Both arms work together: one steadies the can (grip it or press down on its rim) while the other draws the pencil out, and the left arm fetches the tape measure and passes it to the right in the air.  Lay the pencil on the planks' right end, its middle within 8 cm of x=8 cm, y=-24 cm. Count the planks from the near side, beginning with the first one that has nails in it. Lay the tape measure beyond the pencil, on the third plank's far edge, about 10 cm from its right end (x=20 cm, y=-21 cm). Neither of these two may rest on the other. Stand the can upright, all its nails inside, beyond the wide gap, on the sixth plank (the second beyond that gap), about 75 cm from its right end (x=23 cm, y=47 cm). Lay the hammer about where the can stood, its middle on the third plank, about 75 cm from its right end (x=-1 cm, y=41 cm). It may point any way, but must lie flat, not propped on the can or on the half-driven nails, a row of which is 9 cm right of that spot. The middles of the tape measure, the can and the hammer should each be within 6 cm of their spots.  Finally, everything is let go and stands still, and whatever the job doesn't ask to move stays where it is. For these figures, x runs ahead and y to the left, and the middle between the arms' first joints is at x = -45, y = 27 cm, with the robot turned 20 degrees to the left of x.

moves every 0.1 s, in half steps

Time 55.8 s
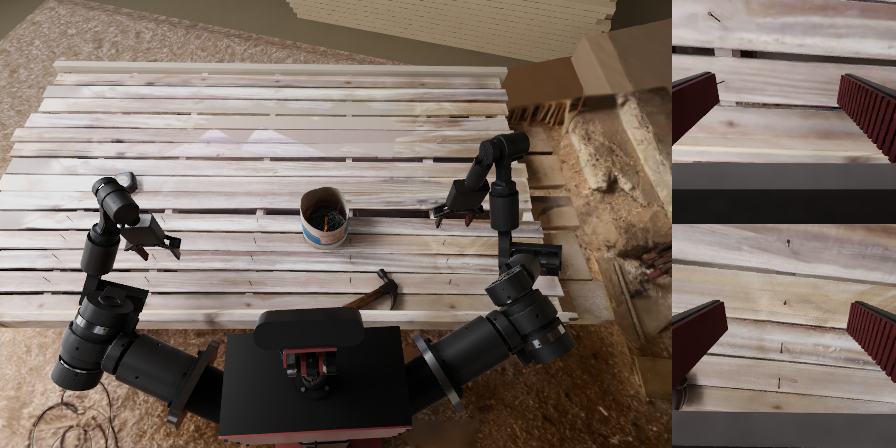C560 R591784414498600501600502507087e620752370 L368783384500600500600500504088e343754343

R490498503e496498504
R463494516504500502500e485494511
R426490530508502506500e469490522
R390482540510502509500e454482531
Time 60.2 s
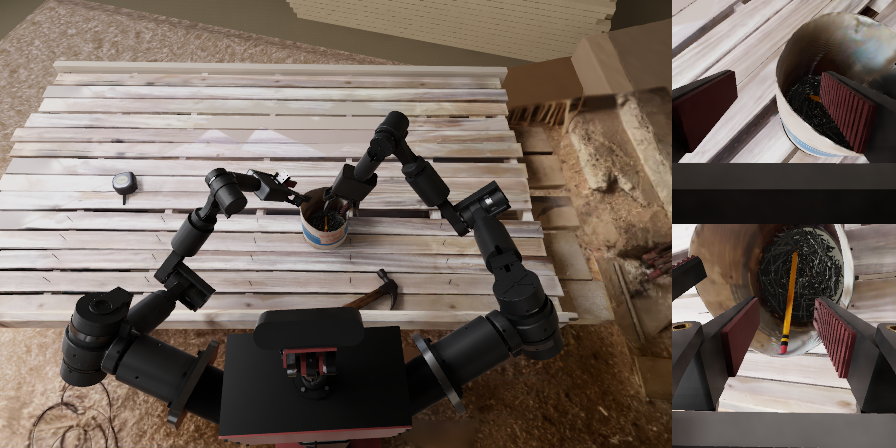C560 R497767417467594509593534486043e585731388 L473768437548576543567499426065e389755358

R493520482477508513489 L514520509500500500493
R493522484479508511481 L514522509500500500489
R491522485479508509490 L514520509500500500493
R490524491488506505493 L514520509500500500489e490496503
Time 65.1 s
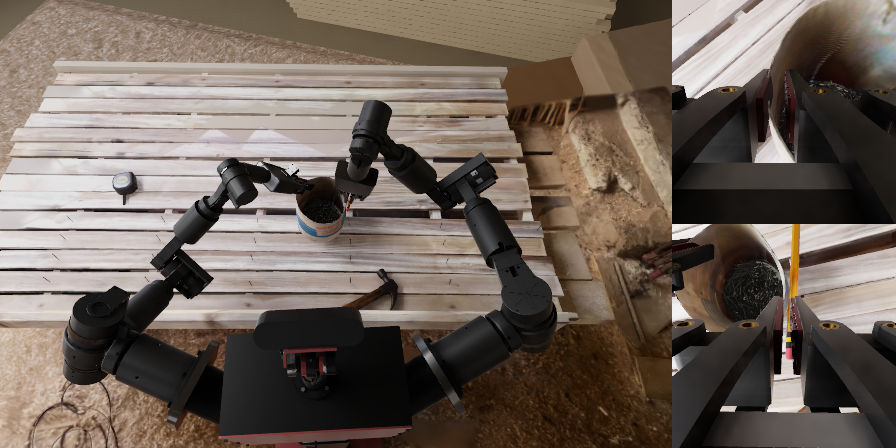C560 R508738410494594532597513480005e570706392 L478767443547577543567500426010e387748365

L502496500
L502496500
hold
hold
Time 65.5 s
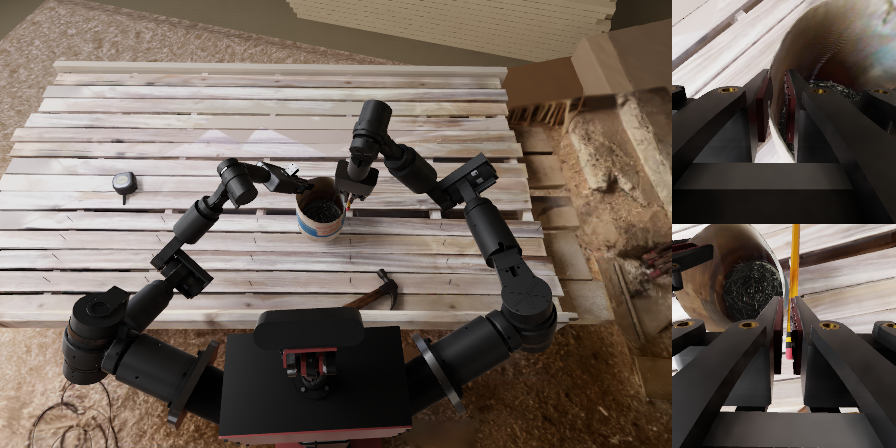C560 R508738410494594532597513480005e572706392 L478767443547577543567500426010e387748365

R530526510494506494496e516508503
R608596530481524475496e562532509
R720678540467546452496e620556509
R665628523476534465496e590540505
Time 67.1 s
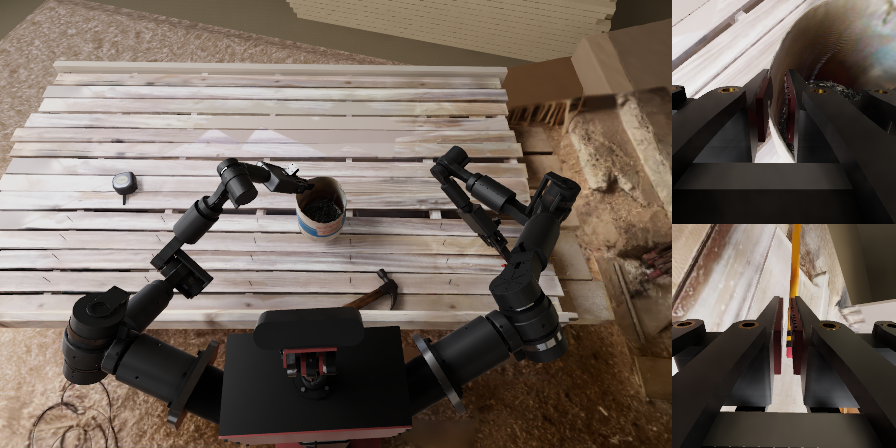C560 R638792388567554449519421441005e632720382 L478767443547577543567499426010e388748365

hold
L501498510e504496504
L500496538500494500492e514488509
L498494572500486498492e523480515
L499492598500482496492e533472520
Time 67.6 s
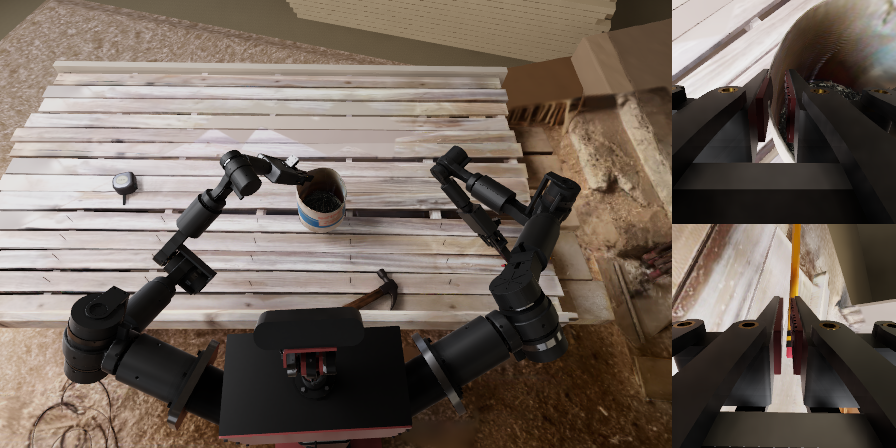C560 R638792388567554449519421441005e632720382 L477766454545577546572499431010e391744367

L496494614500478496492e541466522
L493498618500478496492e547460523
L492504612498480498492e549456523
L495510598498482500492e549454521
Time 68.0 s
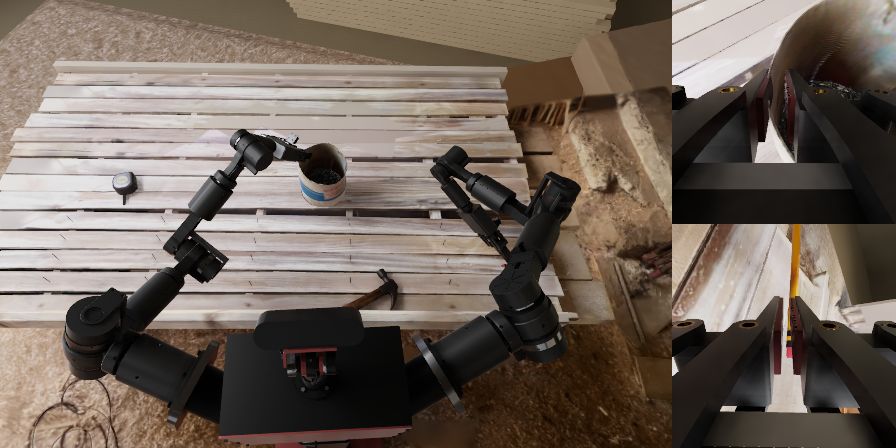C560 R638792388567554449519421441005e632720382 L475767477539576552582497443010e399737372

L496514580498484500492e543456516
L499516560498488502492e537462512
L500516542498492502492e530468510
L501510522e518480505
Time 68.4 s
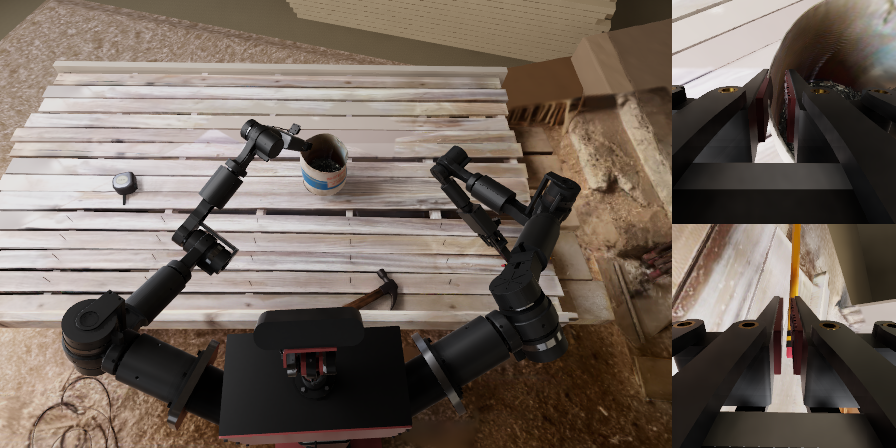C560 R638792388567554449519421441005e632720382 L475770488534577553586497449010e406730374

L502504508e508492502
hold
hold
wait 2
R500510500 L500510500
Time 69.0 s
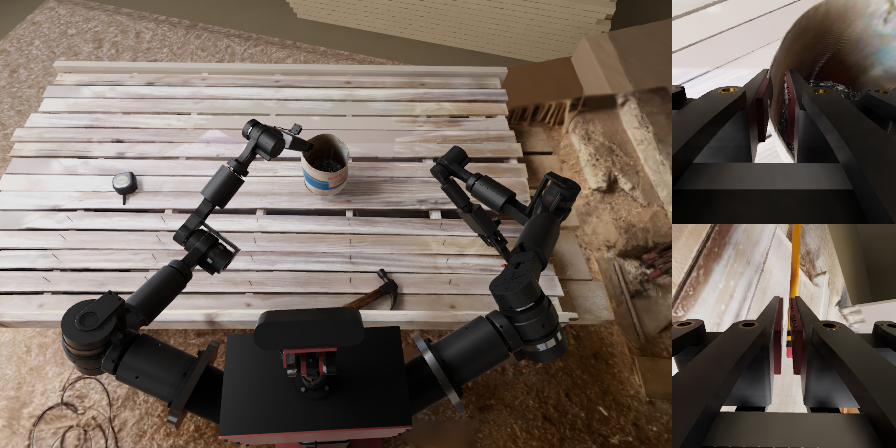C560 R637792388567554449519421441005e632720382 L476771488535577553586497449010e407730374

R500520500 L500520500
R500524498 L500528500
R500526498 L498530498
R500526500 L498528498
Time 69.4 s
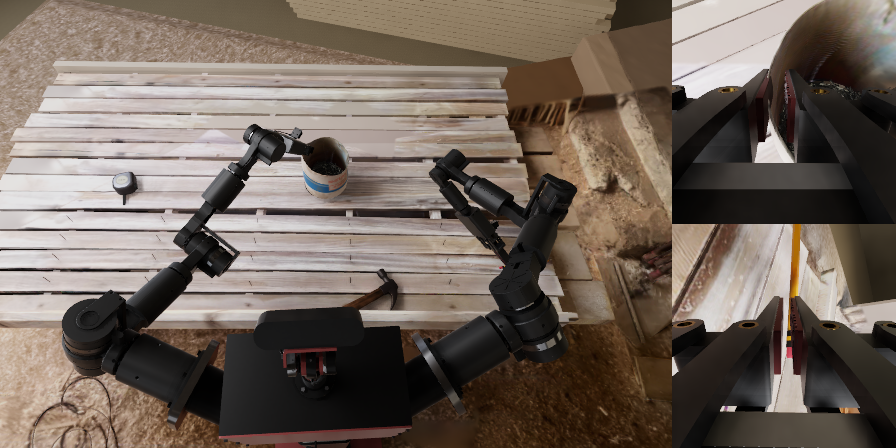C560 R637796388567555449519422441005e631722382 L476776488535577553586497449010e407732373

R500524500 L500526500
R500522500e492500504 L500522500
R500522498e492498504 L500520500
R500520500 L500518500e488500503
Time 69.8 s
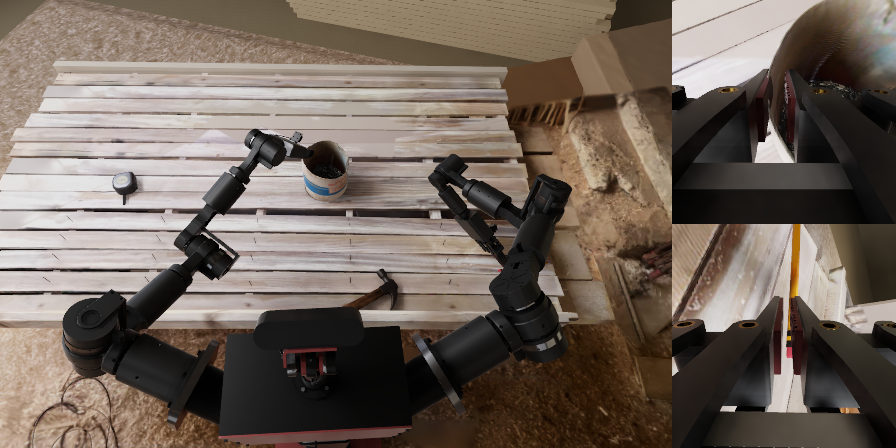C560 R638801387567554449519421441005e629723382 L476780488535577553586497449010e406734372

R500518500 L500516500e486498503
R498510500 L496512500
L498506500
R500500500500500500514 L498504498500500502530
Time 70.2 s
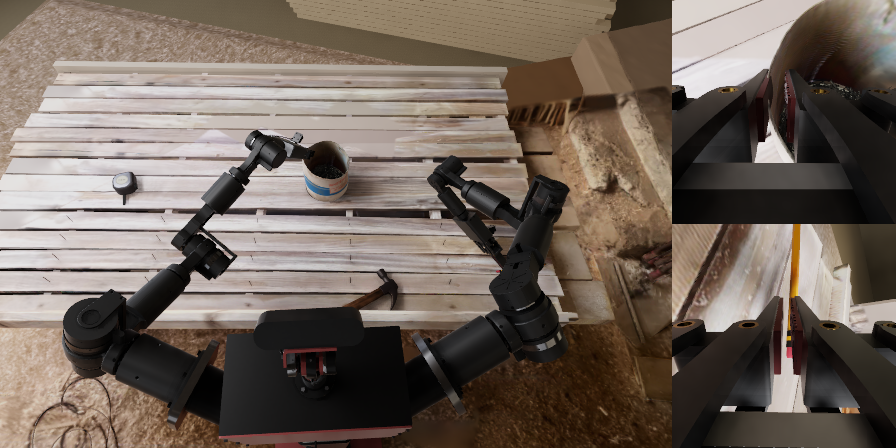C560 R637803388567554449519421441006e628724382 L476781488535577554586496449011e405733372

R500500500500500500513 L498504498500500502530
R500500500500500500512 L498506498500500502527
L498506498500500502509
hold
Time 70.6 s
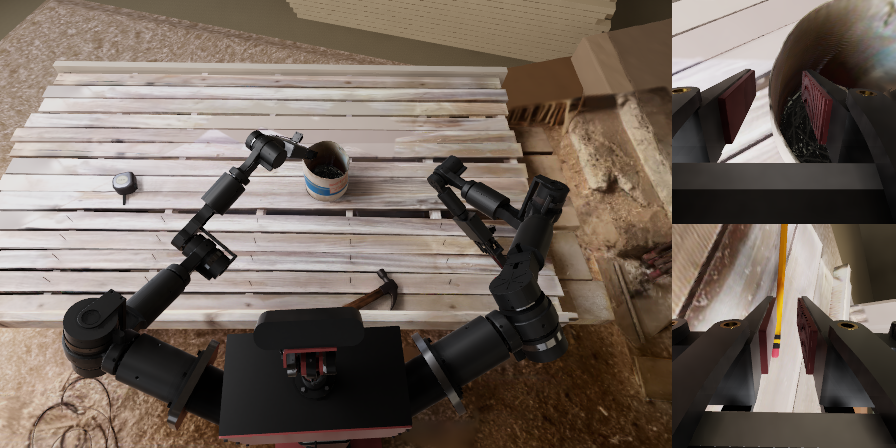C560 R637803388567554449519421441016e629724382 L476780489534577554586497450038e405733372

hold
hold
R492486506512500505507 L492484492500500500508
R483474513524500507507 L485468481500500500508
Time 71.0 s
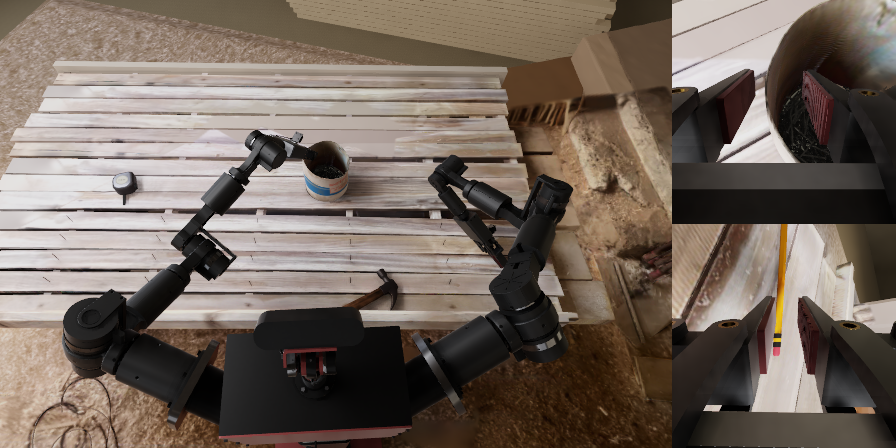C560 R636801388566558452520426436019e631722382 L476778487535577554586497449041e404734372

R477456517530500510514 L475452473500500500519
R471446520529500512511 L466444468500500500515
R463436520527498512519 L456434465500500500525
R459432518530498510514 L448430465500500500517
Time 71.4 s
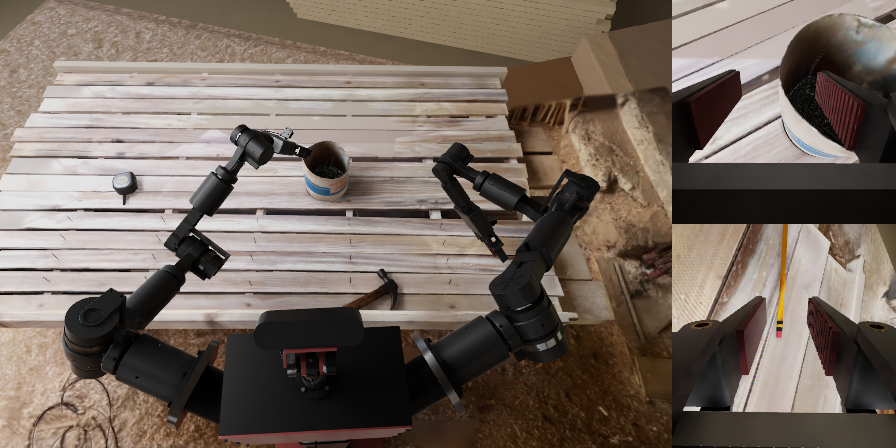C560 R630792391561570464523440424033e638714380 L470768481534577554586497449060e399736372

R455428514530498510520 L440428467500500500526e453496509
R453428509530498510513 L434428470500498500518e451492511
R472456506516498507509 L457458486500498500512
R492486504e502480502 L486488497
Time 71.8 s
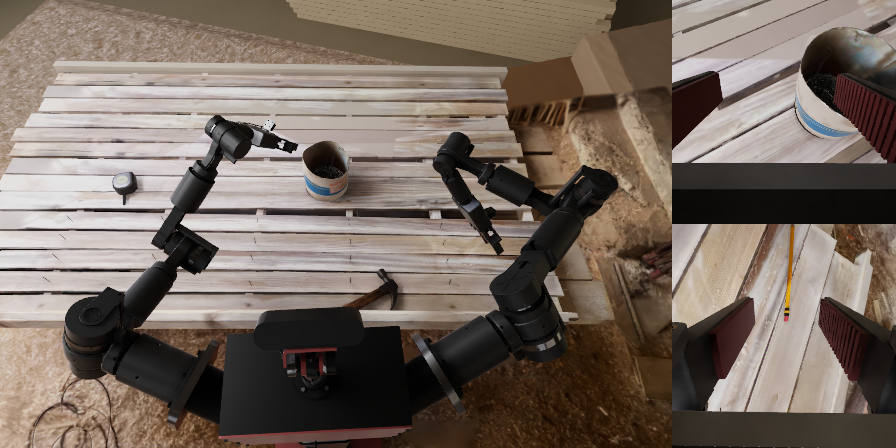C560 R622779394557579478528456415052e641706381 L458754477534576555586497450085e391734374

Re500488500
hold
hold
hold
R476508501502498504500e492502506
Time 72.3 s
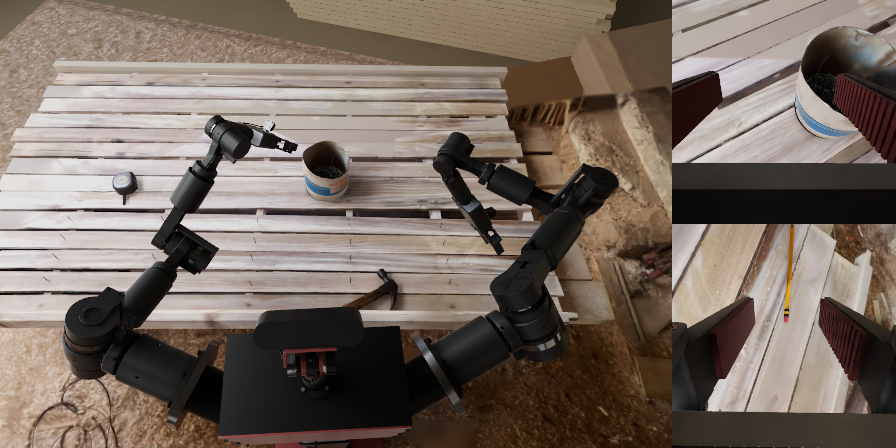C560 R621780394557579478528456414052e640705381 L458754477534576555586497450085e391734374

R414528499503496514500e465510520
R332548493502494528500e428516538
R265550475502490536500e391512552
R230536451502486538500e363498554
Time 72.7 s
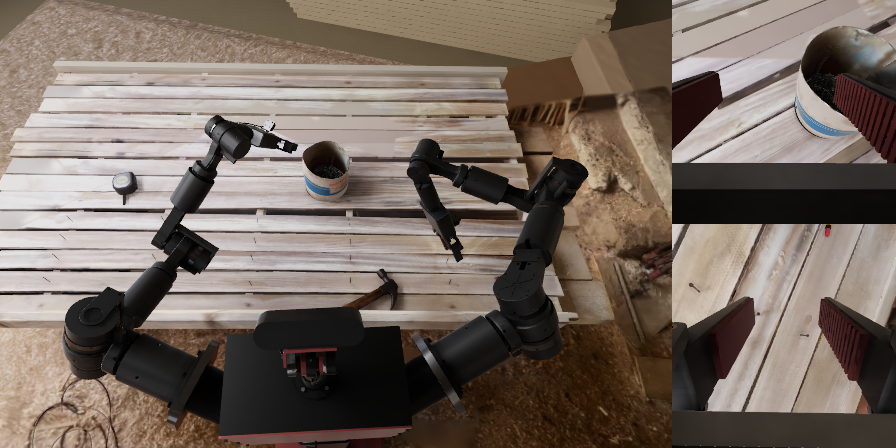C560 R592788392543588481535464414052e629707387 L458754477534576555586497450085e391734374

R228516425502484534500e345480549
R257500406503486526500e342462537
R305490403501488518500e355452522
R362490418501490512500e383452509
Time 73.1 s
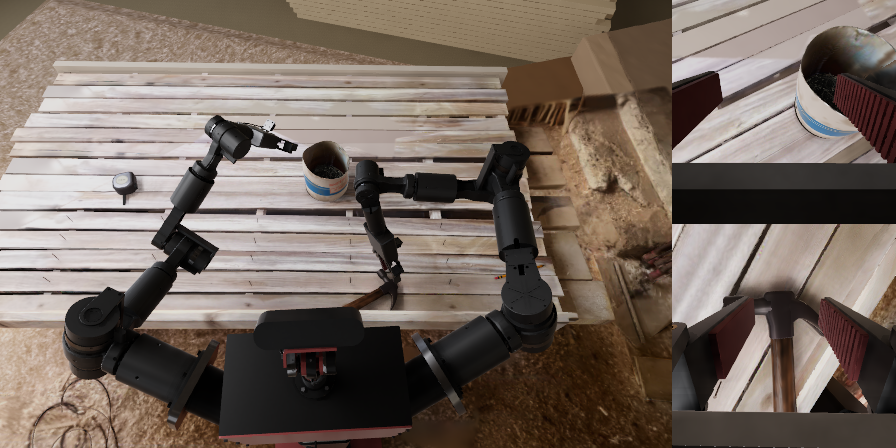C560 R539789372525596485549475416052e597700395 L458754477534576555586497450085e391734374

R423494450504492506500e428466502
R471496480e470484500
R494498496
hold
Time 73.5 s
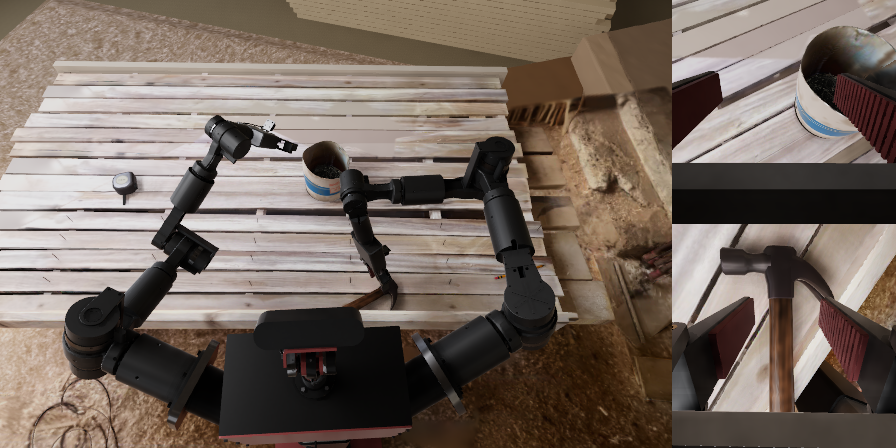C560 R533789368523596487551477418052e589697395 L458754477534576555586497450085e391735374

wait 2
L490508501500498498500e492508496
L455532512498492496500e475526487
L407564521496482492500e451548473
L356592526497472490500e426566456
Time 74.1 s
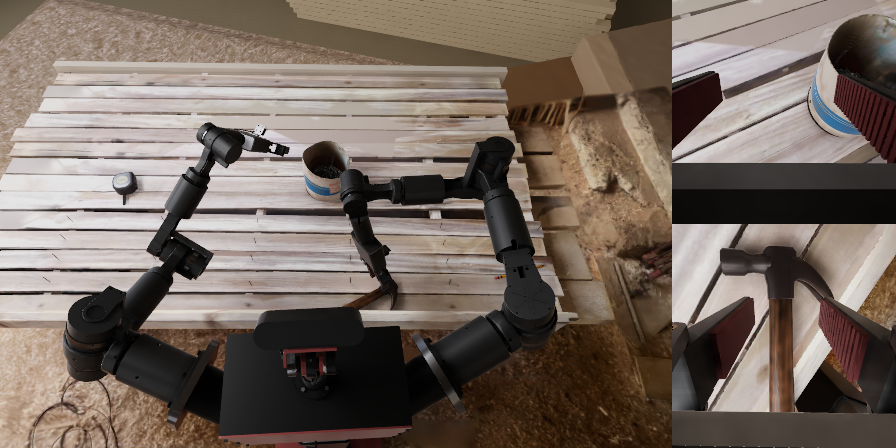C560 R533789368524596487551477417052e589697395 L446763479533576556590492457085e384741370

L307616521497464490500e405578437
L263624511497458490500e393580416
L226622495500452494500e383574399
L197608473504450500500e376562383
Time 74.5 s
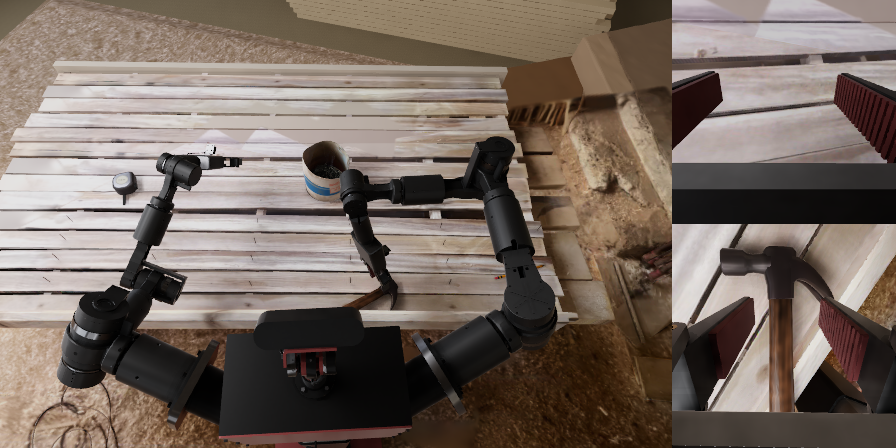C560 R533789368524596487551477417052e589697395 L397786481519574564598486487085e363756353

L184586450506452506500e379546373
L187558432507456510500e385528371
L208528420509460515500e397510374
L242504415509466517500e410496383
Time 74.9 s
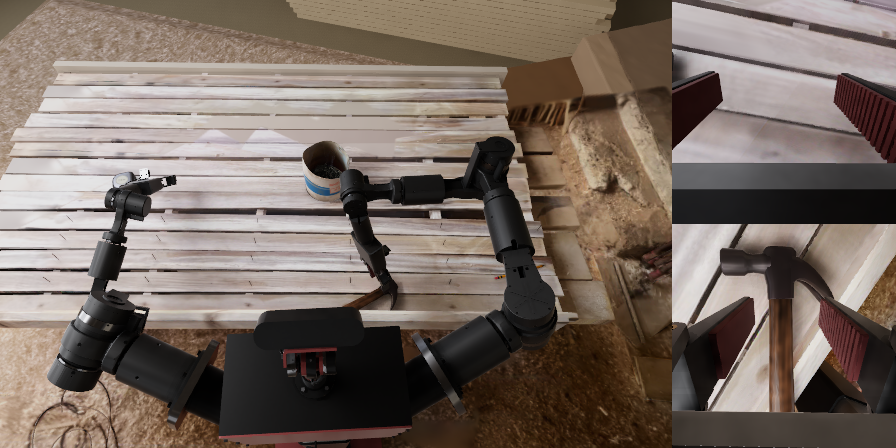C560 R533789368524596487551477417052e589697395 L337796468493570571598493517085e342761329

L288486422509474517500e427488402
L345478439507482514500e448486425
L408484461504490508500e470490456
L463494484e489496481
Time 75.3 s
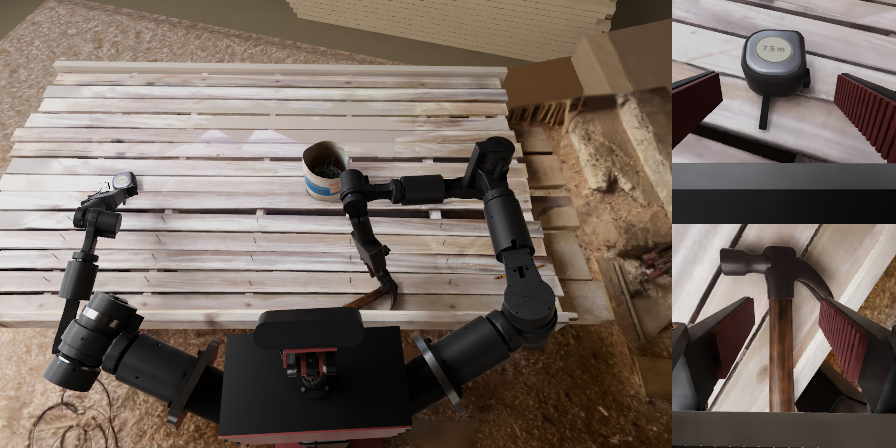C560 R533789368524596487551477417052e589697395 L310794457480566572596499528085e332760315

L492498498
hold
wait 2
R498510494500502506500 L498508506
R495518490499504510500 L495516514
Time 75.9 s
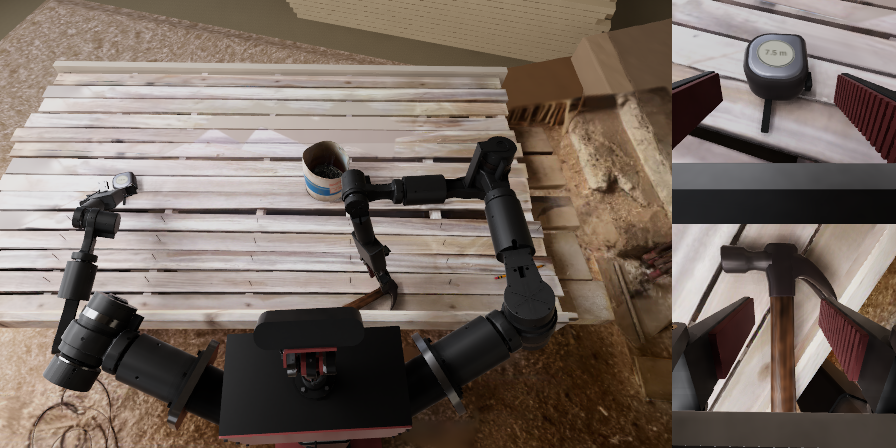C560 R532789368522597487551478417052e590697395 L309793457479566572596499528085e332759315

R495522490501504512500 L493520518
R495522488501504514500 L493518518
R495522488501502514500 L493518518
R495522490501502512500 L493520518
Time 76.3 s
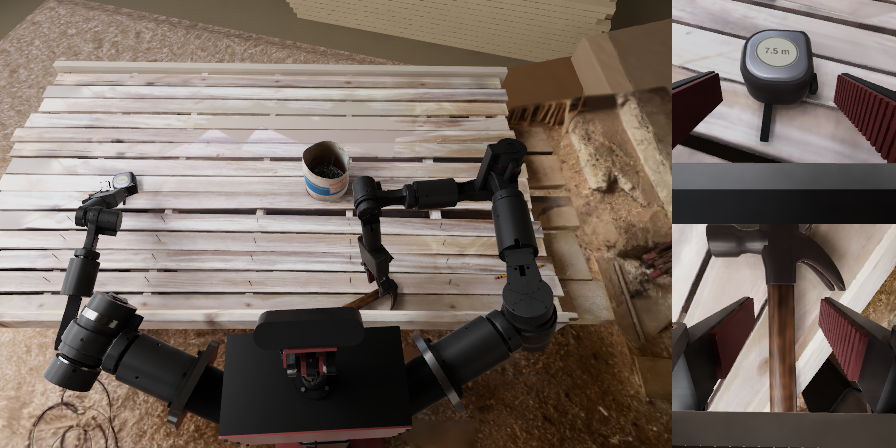C560 R531794365512599487551483416052e597699395 L307798461480566572596499528085e333760318

R494524492501504510500 L495520520
R496524494501504510500 L495520520
R500524496504500508500 L495518520
R502526498504500504500e510496499 L495518518
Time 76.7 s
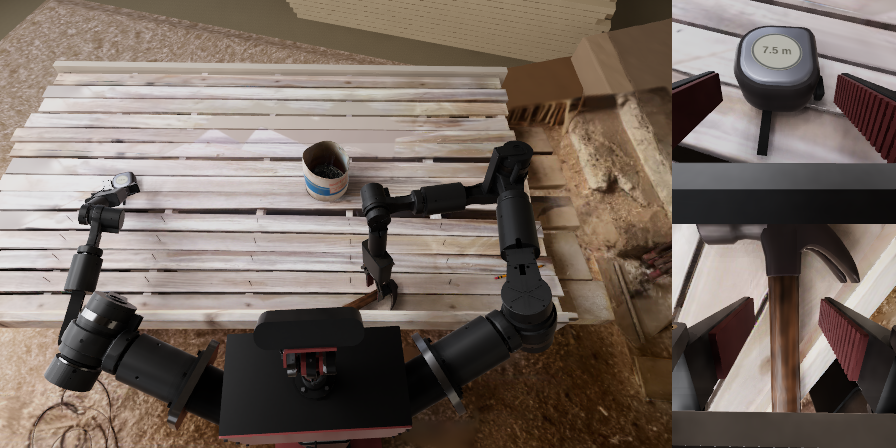C560 R530799364505599489550488414052e602700395 L306802465480566572596499528085e334760321

R500526498504500502500e504496500 L495518520
R500526500506500502500 L495520520
R500526500506500504500 L495518520
R500526500 L495518518
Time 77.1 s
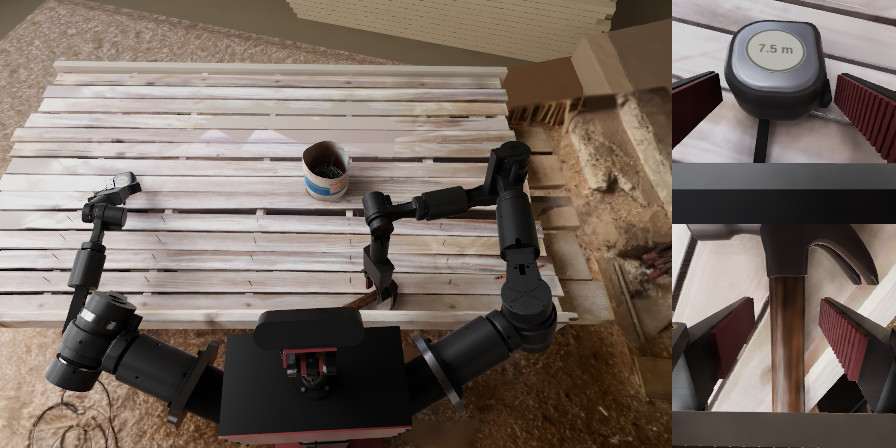C560 R530804364503600493550492414052e602701395 L305806469480566572596499528085e335759324

R502516498 L497510512
R502506498 L500504504
R500500500502500500460 L500500500500500500460
R500500500502500500460 L500500500500500500460
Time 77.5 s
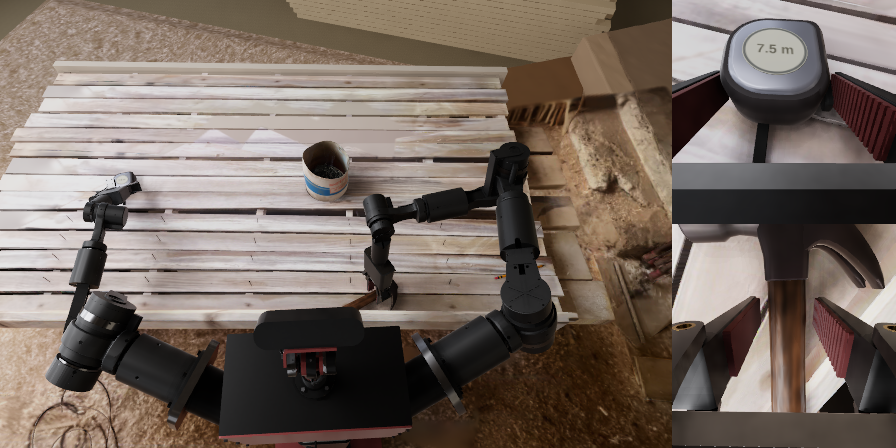C560 R530805364502600493550493414035e603702394 L305806470479566572596499528075e336759325

R500500500500498500460 L500500500500500500460
R500500500500500500474 L500500500500500500460
R500500500500500500474 L500500500500500500460
R500500500500500500474 L500500500500500500460
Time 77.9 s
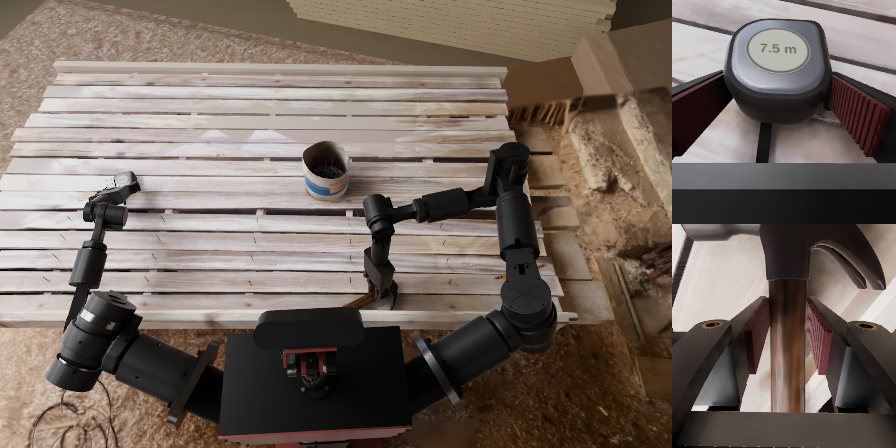C560 R530805364502600493551493414027e603701395 L305806470479566572596499528072e336759325

R498482502500488500490 L500482500500494500490
R496464506500476500490 L502464500500488500490
R491444512500474500490 L510446497500486502490
R487432517500474500490 L518430499502488502490
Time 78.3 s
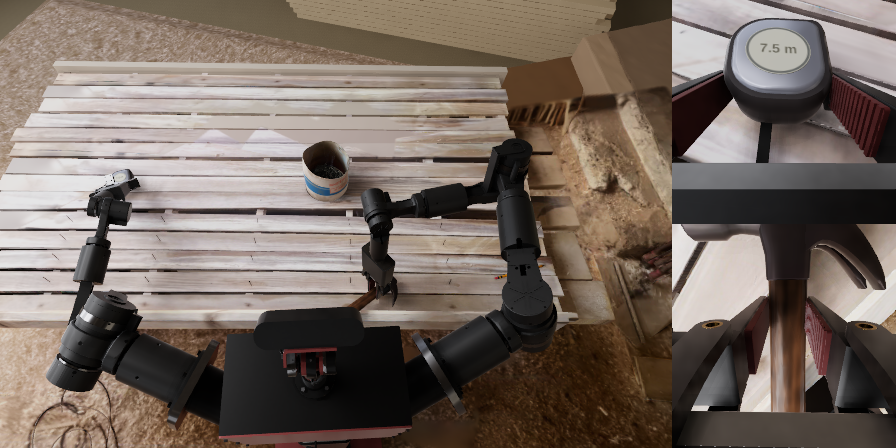C560 R529798365504600493565492424027e601697395 L306800469473567569593499536072e338760328

R478422529502472502490e484444503 L532420496502488502490
R472416536502472502490e480442501 L542414494500486500490
R463414548502474500490 L561412491500486500490
R459416556500476500490 L571410490502488500490
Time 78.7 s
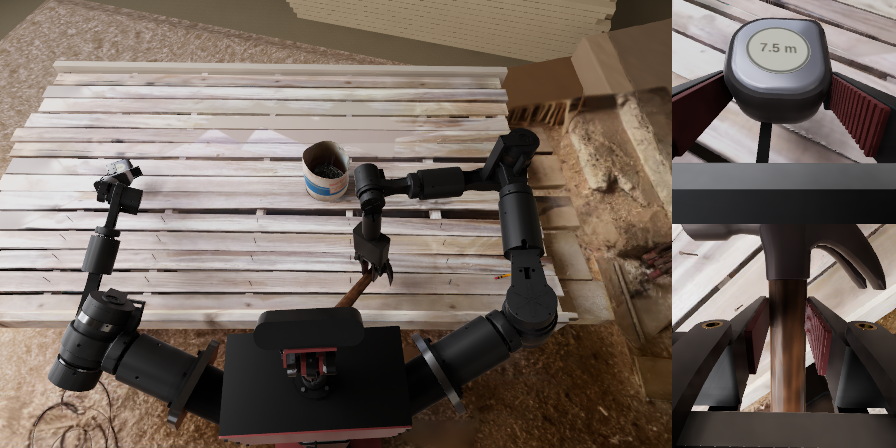C560 R524781373505600495579493439027e597688395 L314783466466567566589500546072e341759334

R472450534500486500490 L546444497502494502490
R489482509 L518480503
hold
hold
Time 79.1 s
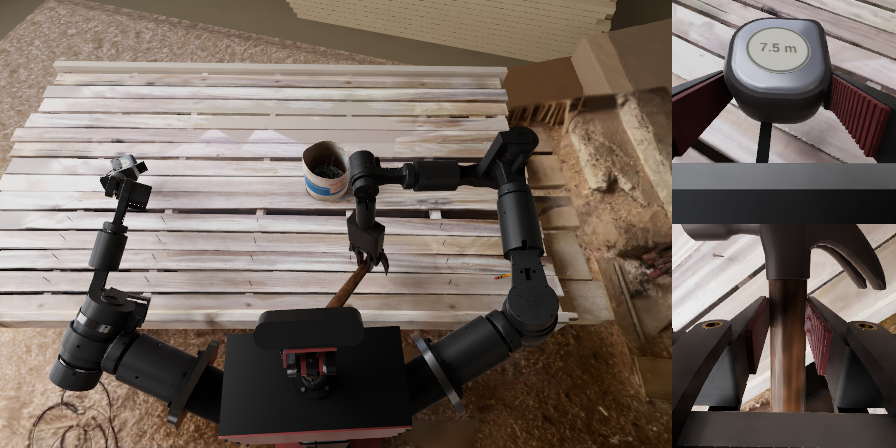C560 R521777376505600495581493442027e595686395 L319779466465567566588500547072e344759337

hold
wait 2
R494500506e500502500
R477500519502496504490e492506502
R454502537506490508490e482512501
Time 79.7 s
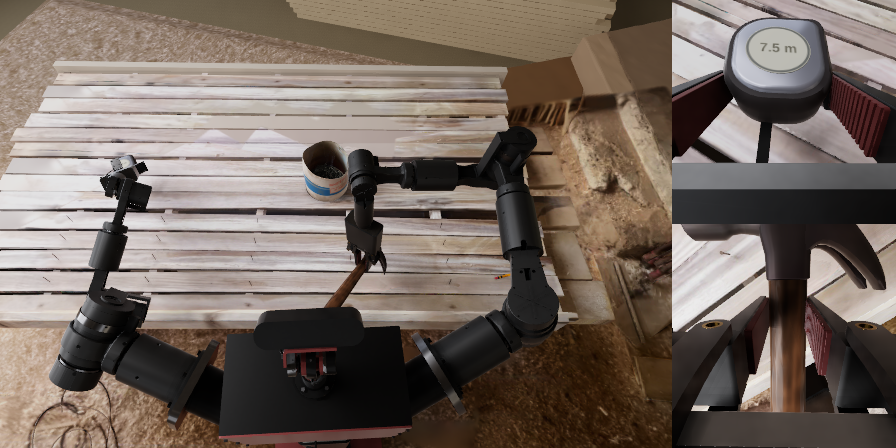C560 R519777378504600496583495445027e593687395 L319779466464567566588500547072e344759337

R435504556507486510490e470518500
R420504568509484511490e458524500
R412506577511484511490e448528497
R409510583512480509490e442532495
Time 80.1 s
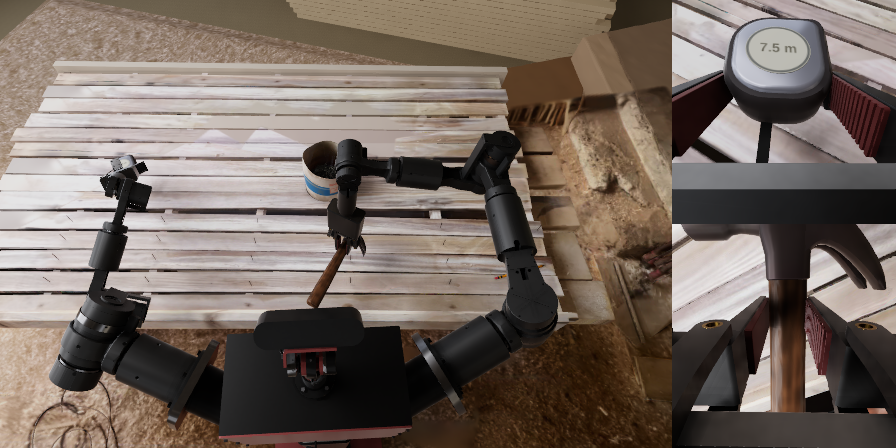C560 R502778393497600503590504457027e585692395 L319779466464567566588500547072e344759337

R413514587512478507490e438536493
R419518586512480505490e437536488
R429524580510480503490e437538484
R444530573508480498490e437538482
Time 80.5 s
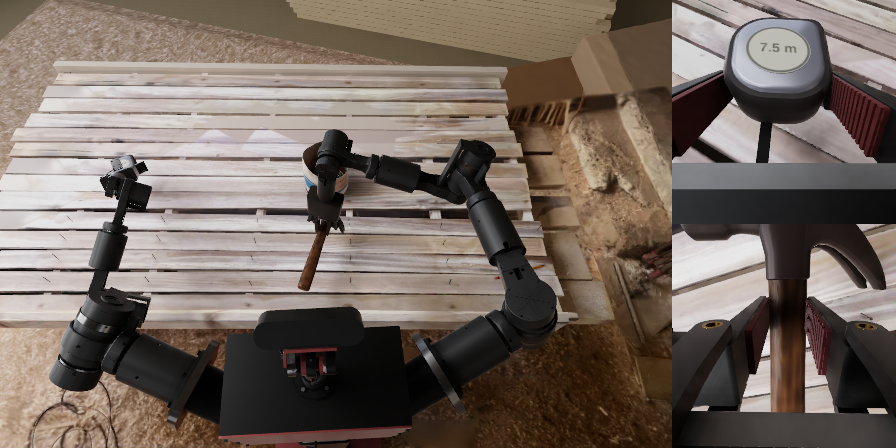C560 R487782411493599511596509474027e573699393 L319779466464566566588500547072e344759337

R458538562506480494490e439536479
R471544550504482492490e443532479
R484544539503484490490e451528477
R492542528503484490490e457526480
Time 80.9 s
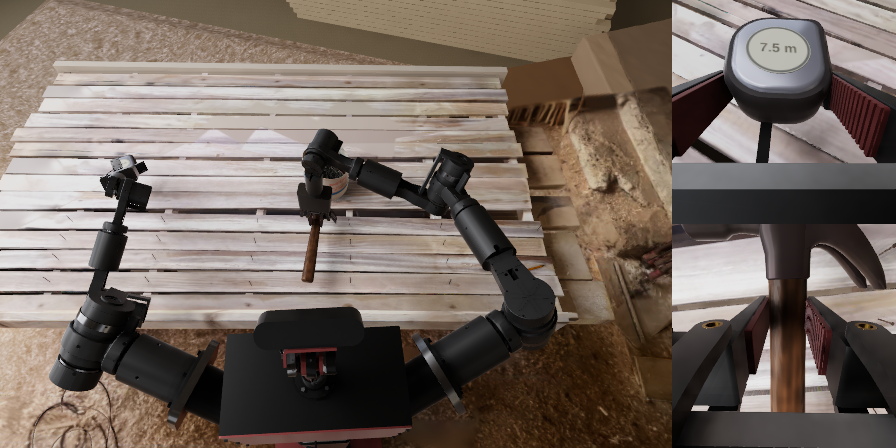C560 R483791421498599513599504488027e562705389 L319779466464566566588500547072e344759337

R497538518500488492490e465522482
R499530510498492494490e475514487
R500518504498494496490e482508491
R500508502e492504496
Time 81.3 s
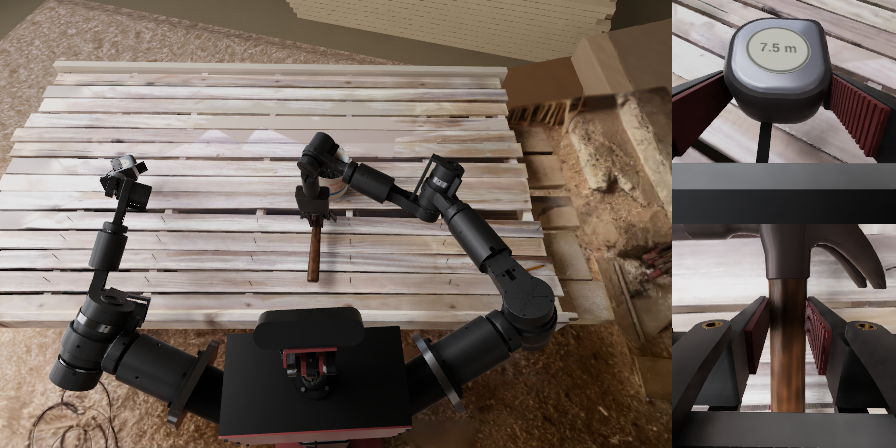C560 R483796423501599512600500494027e558708386 L319779466464566566588500547072e344759337

hold
hold
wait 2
R500510500
R500520500
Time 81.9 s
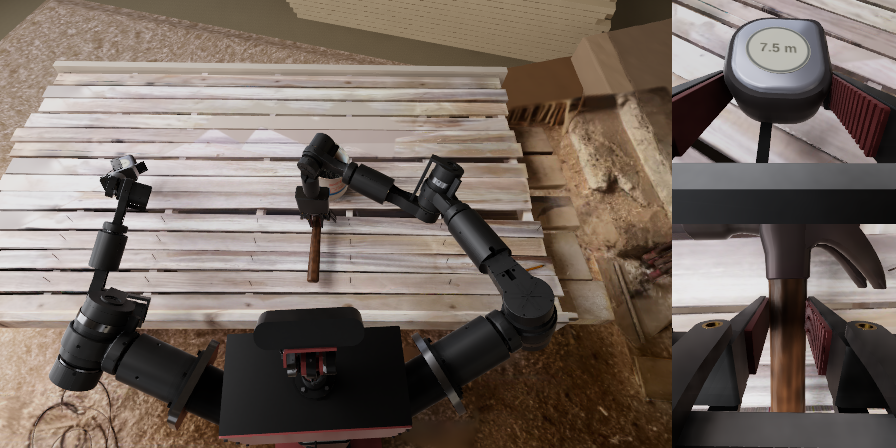C560 R483797423501599513600500494027e557708386 L319779466464566566588500547072e344759337

R500526500
R500526500
R500526500
R500526500
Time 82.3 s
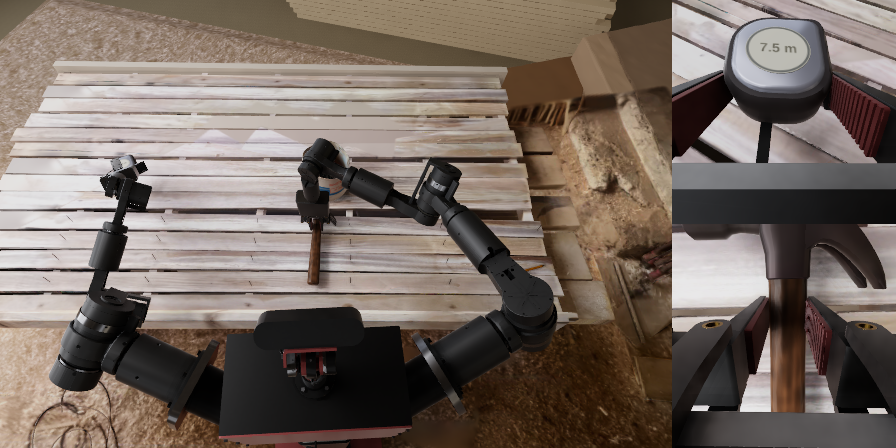C560 R483802424501599513600500494027e557711385 L319779466464566566588500547072e344759337

R500520500
R500514498
R500512500
R502512500
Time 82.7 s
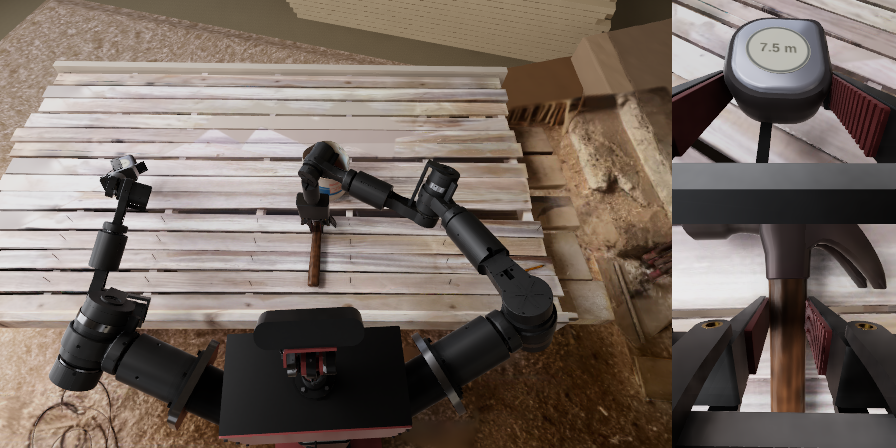C560 R483805423501599513600500494027e557712385 L319779466464566566588500547072e344759337

R502512500
R500514500
R500508500502500500524
R498504500500500500523
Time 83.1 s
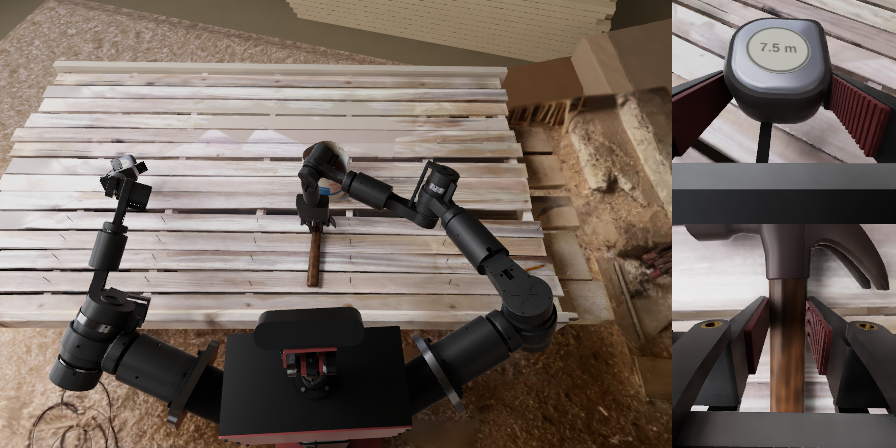C560 R482806424501599513600500495034e557713385 L319779466464566566588500547072e344759337

R500504500500500500522
R500502500500500500508
hold
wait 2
R502470500500500500510
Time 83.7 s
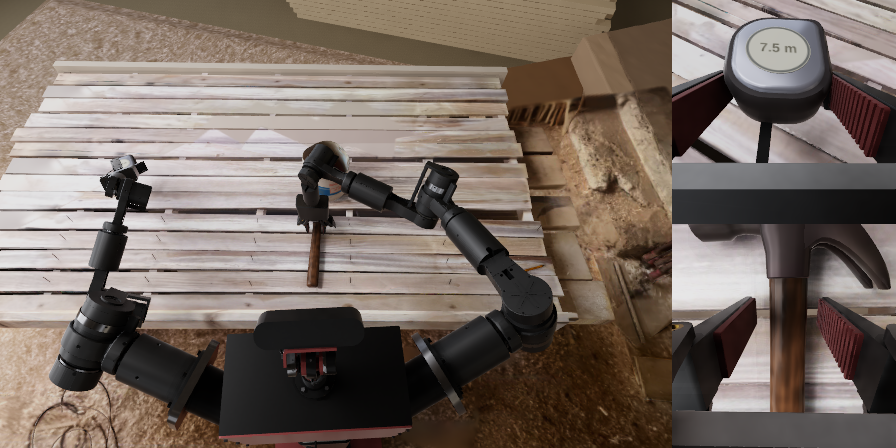C560 R482806424501599513600500495049e558712385 L319779466464566566588500547072e344759337

R502440500500502502510
R500416508495504512514
R501408514491506522508
R507404522490510528510
